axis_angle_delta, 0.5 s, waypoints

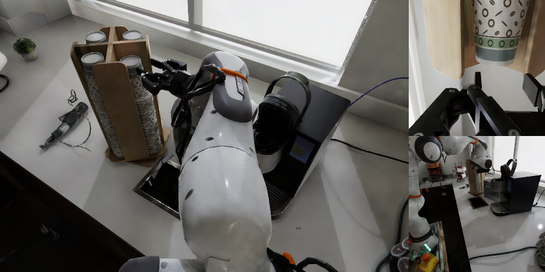R 657 408 440, 19 98 4, -98 19 1, 54. Camera 139 -6 866, 61 27 -75, 41 -91 0

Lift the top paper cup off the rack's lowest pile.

position: 0.4 0.2 -0.2; rotation: -0.63 0.20 0.75 0.5; gripper: 5.5
